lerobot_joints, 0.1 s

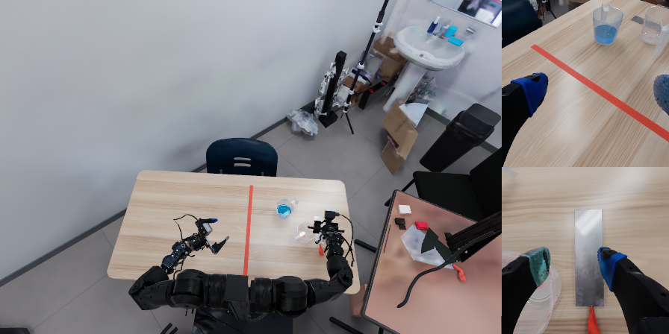R joints 31 58 -48 55 72 7 -23, 382 -357 103, 65 3 -76, -3 -100 -6, 40. L joints 5 -56 27 99 -37 -26 -10, 286 112 202, 60 -75 -27, -78 -63 0, 90. Camera -118 -34 1354, 54 3 -84, 6 -100 1
{"right_j1.pos": 30.9, "right_j2.pos": 57.9, "right_j3.pos": -48.0, "right_j4.pos": 54.5, "right_j5.pos": 72.1, "right_j6.pos": 7.5, "right_j7.pos": -22.7, "right_grip.pos": 44, "left_j1.pos": 4.6, "left_j2.pos": -56.4, "left_j3.pos": 26.9, "left_j4.pos": 98.5, "left_j5.pos": -37.3, "left_j6.pos": -25.6, "left_j7.pos": -10.2, "left_grip.pos": 99}

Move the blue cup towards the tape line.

{"right_j1.pos": 35.3, "right_j2.pos": 53.7, "right_j3.pos": -47.5, "right_j4.pos": 54.5, "right_j5.pos": 71.5, "right_j6.pos": 2.7, "right_j7.pos": -25.4, "right_grip.pos": 37, "left_j1.pos": 4.6, "left_j2.pos": -56.4, "left_j3.pos": 26.9, "left_j4.pos": 98.5, "left_j5.pos": -37.3, "left_j6.pos": -25.6, "left_j7.pos": -10.2, "left_grip.pos": 100}
